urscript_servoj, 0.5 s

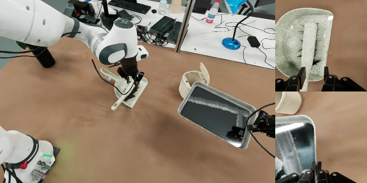R joints -8 -41 28 -158 45 123 8, 336 -328 264, 12 35 -93, -26 -89 -37, 6. L joints -21 14 -15 -122 3 137 -35, 482 201 148, 4 -5 -100, -1 -100 5, 34. Camera 21 10 798, 53 18 -83, 32 -95 0
servoj([-0.1315, -0.7234, 0.4802, -2.7640, 0.7865, 2.1479, 0.1392]) # right
rq_move(236) # right
servoj([-0.3580, 0.2404, -0.2597, -2.1319, 0.0558, 2.3925, -0.6131]) # left
rq_move(151) # left

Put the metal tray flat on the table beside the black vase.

servoj([-0.0357, -0.7039, 0.7853, -2.7696, 0.9942, 2.3499, 0.4888]) # right
rq_move(255) # right
servoj([-0.4342, -0.1608, -0.3906, -2.4333, -0.1644, 2.4741, -1.1485]) # left
rq_move(150) # left
